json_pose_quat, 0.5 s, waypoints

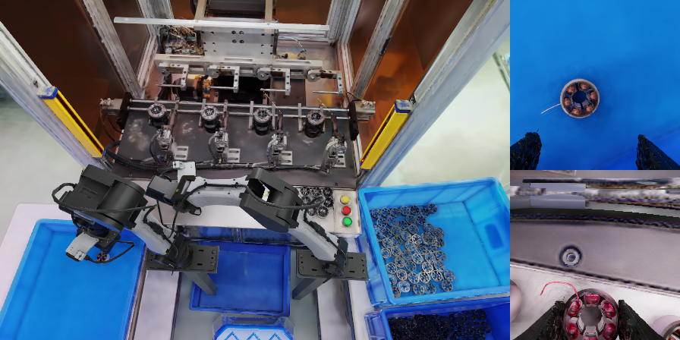R 222 224 149, 60 10 -79, 17 -99 1, 36. L 31 502 86, -29 29 -91, 41 90 16, 63. Camera -196 6 1076, 47 1 -88, 4 -100 1
{"right": {"position": [0.222, 0.224, 0.149], "rotation": [0.023, -0.943, -0.083, -0.321], "gripper": 0.036}, "left": {"position": [0.031, 0.502, 0.086], "rotation": [0.173, -0.193, -0.959, -0.117], "gripper": 0.063}}

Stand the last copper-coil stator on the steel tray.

{"right": {"position": [0.221, 0.225, 0.153], "rotation": [0.026, -0.943, -0.083, -0.322], "gripper": 0.054}, "left": {"position": [0.016, 0.510, 0.046], "rotation": [0.183, -0.174, -0.966, -0.050], "gripper": 0.062}}
